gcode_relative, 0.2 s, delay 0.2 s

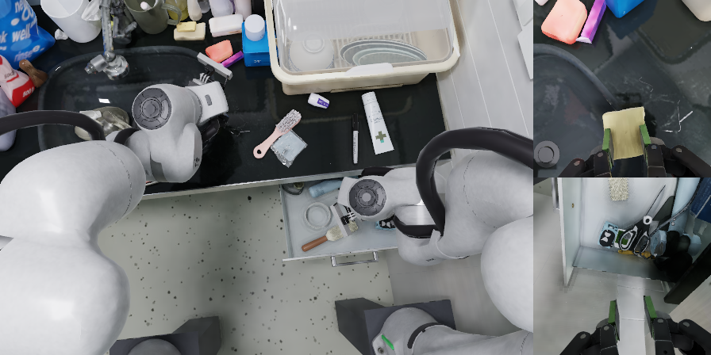R 331 -316 -35, 6 -40 -92, 93 35 -9, 33. L 600 111 53, 33 -18 -93, -54 -84 -3, 34. Camera 225 14 990, 20 -2 -98, -11 -99 0

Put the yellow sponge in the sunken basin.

T1 G91 G1 X9.8 Y5.4 Z13.6 A0.5 B0.0 C4.1 S33.7
T2 G91 G1 X9.0 Y30.5 Z-9.1 A0.0 B0.1 C2.2 S0.0
